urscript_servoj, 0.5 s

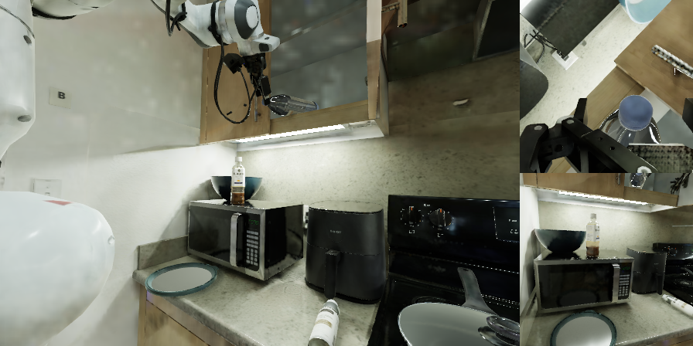R joints 22 -5 -19 -80 4 123 52, 665 36 693, 73 11 -67, 48 61 63, 88. Camera -40 -298 377, 90 43 5, 43 -90 2
servoj([0.3882, -0.0943, -0.3403, -1.4013, 0.0679, 2.1518, 0.9031])
rq_move(1)

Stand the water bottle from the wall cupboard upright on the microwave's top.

servoj([0.3886, -0.1051, -0.3395, -1.4416, 0.0689, 2.2119, 0.8980])
rq_move(13)
